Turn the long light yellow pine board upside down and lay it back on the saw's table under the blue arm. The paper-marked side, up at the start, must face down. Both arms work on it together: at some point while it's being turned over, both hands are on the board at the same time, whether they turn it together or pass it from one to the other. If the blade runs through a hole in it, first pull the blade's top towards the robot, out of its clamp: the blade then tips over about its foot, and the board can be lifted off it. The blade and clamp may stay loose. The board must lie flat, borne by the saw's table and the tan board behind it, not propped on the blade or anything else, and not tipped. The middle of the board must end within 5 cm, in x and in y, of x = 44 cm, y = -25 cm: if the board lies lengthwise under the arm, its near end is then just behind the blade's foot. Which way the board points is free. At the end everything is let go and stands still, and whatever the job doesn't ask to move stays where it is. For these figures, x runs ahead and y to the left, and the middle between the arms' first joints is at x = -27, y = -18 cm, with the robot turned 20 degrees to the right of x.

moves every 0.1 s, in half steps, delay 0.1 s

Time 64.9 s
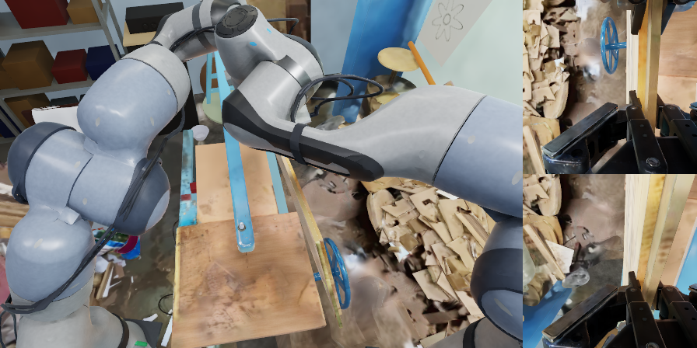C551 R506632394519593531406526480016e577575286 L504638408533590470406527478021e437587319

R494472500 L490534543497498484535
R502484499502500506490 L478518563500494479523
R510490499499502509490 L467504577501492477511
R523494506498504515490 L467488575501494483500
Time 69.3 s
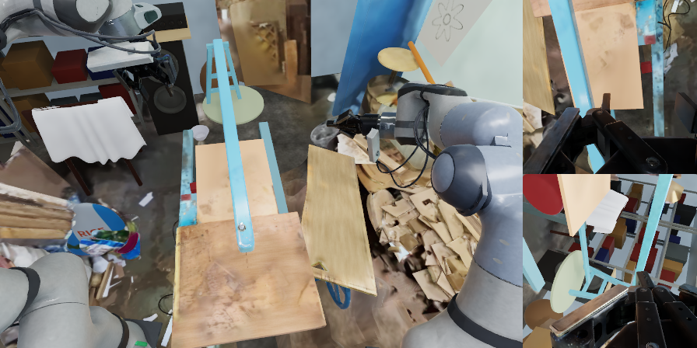C551 R557679458412528539466407490000e601601330 L432622415517598505401517498066e384574299

R487538466484502503500
R486554460480502502500
R486558460480502502500
R486558460480502502500
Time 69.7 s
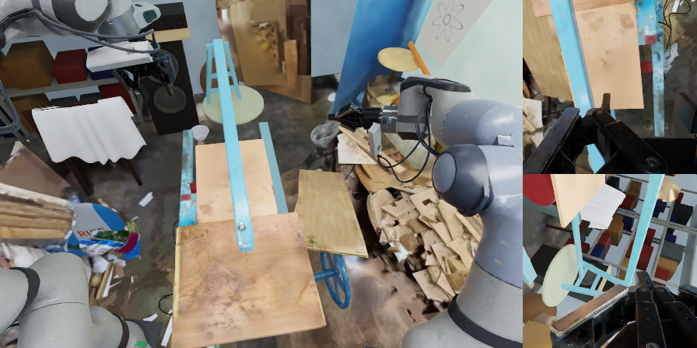C551 R558675460412527540465407488000e601600329 L432622415517598505401517498066e383574299

R486558460480502502500
R486558460480502502500
R486558460480502502500
R488554462482502501500
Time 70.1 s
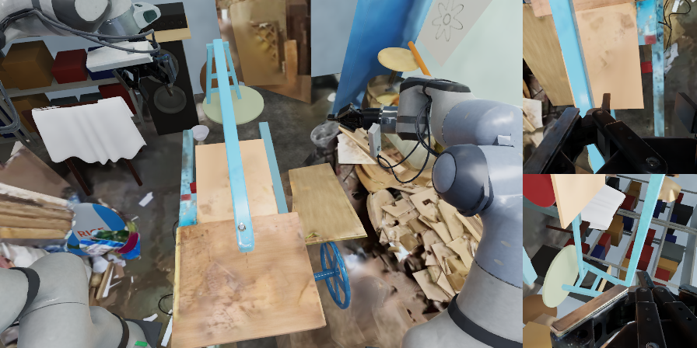C551 R557676459412527540466407489000e601600329 L432622415517598505401517498066e383574299

R492544469484502501500
R497528478488502502500
R500516487492502500500
R501512491492502500500
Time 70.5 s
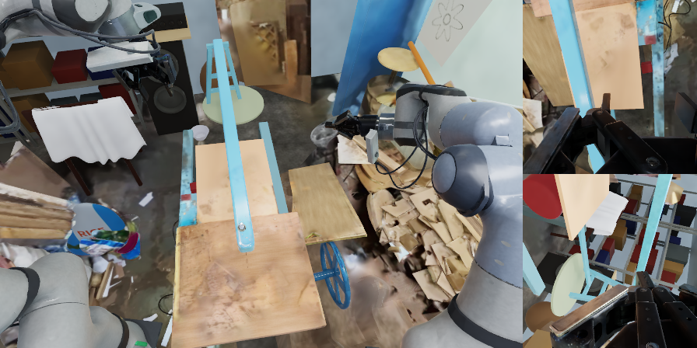C551 R556681456412529538466406493000e600600329 L432622415517598505401517498066e383574299

R501510491492502500500
R501510491492502500500
R501510491494502500500
R509516476492506500500
R517522461489510499500
R529532437487516500514
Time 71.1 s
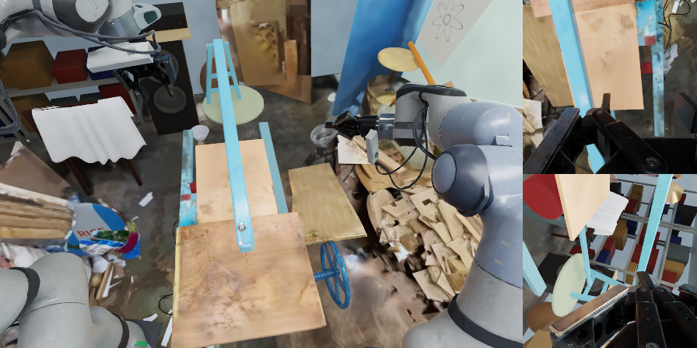C551 R556683455413529539466406494000e600599329 L432622415517598505401517498066e383574299

R539534417487522500508
R535522424490522501507
R537520415492524500504
R537522411494524500507
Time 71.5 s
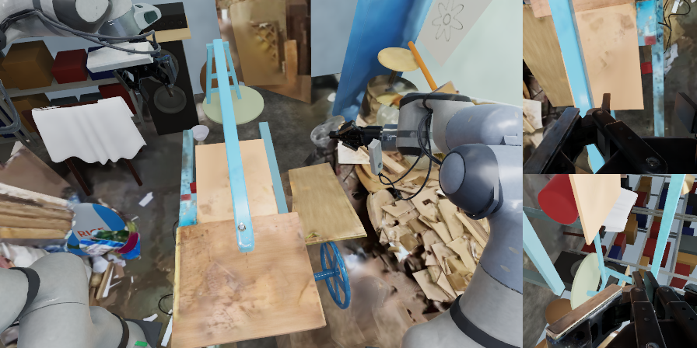C551 R560688448416533543465406502008e601596325 L432622415517598505401517498066e383574299

R540526406494526500506
R542532399491528499505
R543534397491528499506
R543532397491528499506
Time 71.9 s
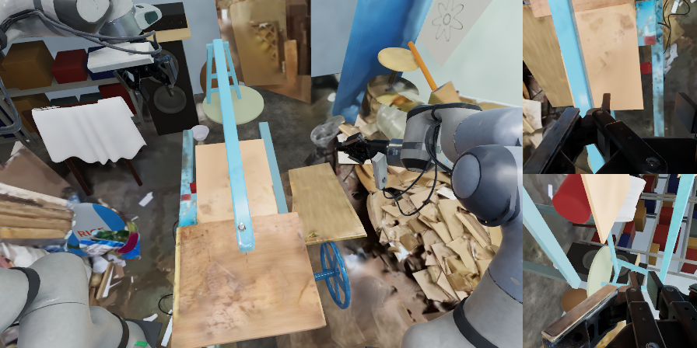C551 R566693438421535550465407510018e600590318 L432622415517598505401517498066e383574299

R542532397491528499507
R543532397491528499507
R542532399493528498507
R542534399493530498507
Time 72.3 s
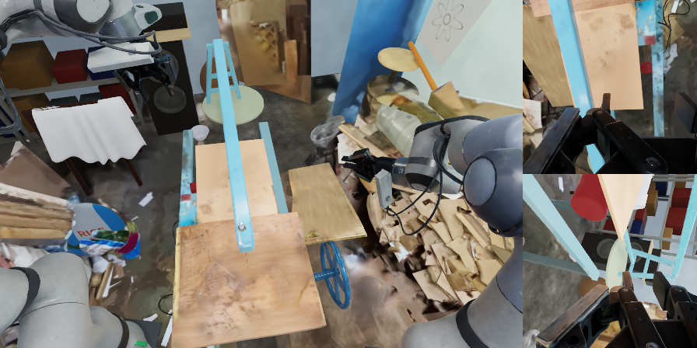C551 R571699425427539557465408518028e600585312 L432622415517598505401517498066e383574299

R542536399493530498506
R540536400493528498506
R538538400493528498507
R539538402493528498506
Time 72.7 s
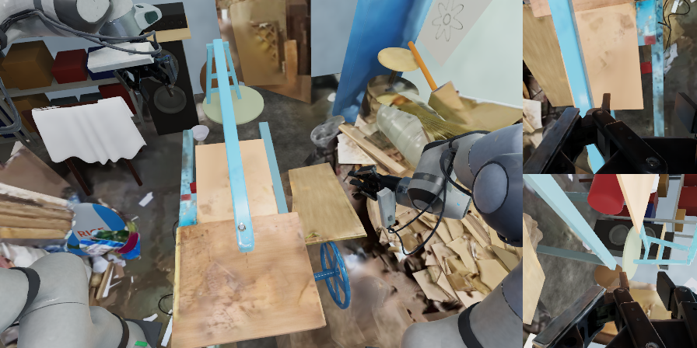C551 R576706413435542563467409527035e599582307 L432622415517598505401517498066e383574299

R538540405493528498506
R536542405493530498506
R534544406492530496506
R532544406492528496505
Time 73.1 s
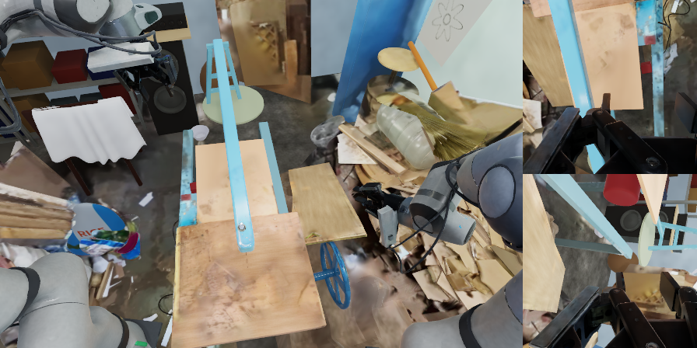C551 R580714401443546568470411535044e599580304 L432622415517598505401517498066e383574299

R528548408492528496505
R527550410492528496505
R525552411492528496506
R523558413492526496505
